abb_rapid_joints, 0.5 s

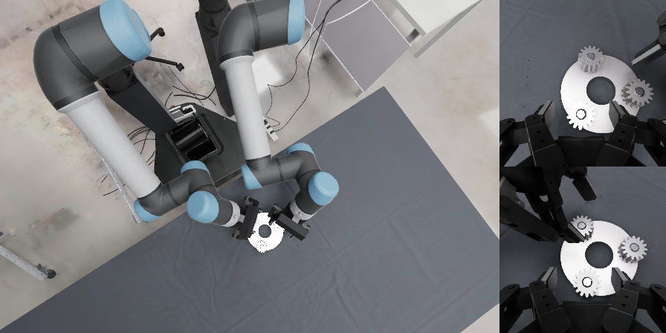R joints -185 -45 82 -151 -69 -38, 818 -91 75, 42 33 -85, 62 -79 0, 65. L joints -200 -27 46 -131 -113 43, 887 -32 71, 20 -49 -85, -92 -39 0, 65. Camera 769 -83 926, -14 9 -99, 55 83 0
T_ROB_R: MoveAbsJ [-184.7,-45.3,81.5,-151.3,-69.0,-38.1], vmax, fine, tool0;
T_ROB_R: g_MoveTo 65.2;
T_ROB_L: MoveAbsJ [-199.9,-27.2,45.6,-131.0,-112.9,42.7], vmax, fine, tool0;
T_ROB_L: g_MoveTo 64.8;

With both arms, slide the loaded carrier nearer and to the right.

T_ROB_R: MoveAbsJ [-184.7,-44.9,81.4,-151.3,-69.1,-38.0], vmax, fine, tool0;
T_ROB_R: g_MoveTo 65.3;
T_ROB_L: MoveAbsJ [-199.8,-27.2,45.4,-130.8,-112.9,42.8], vmax, fine, tool0;
T_ROB_L: g_MoveTo 64.7;
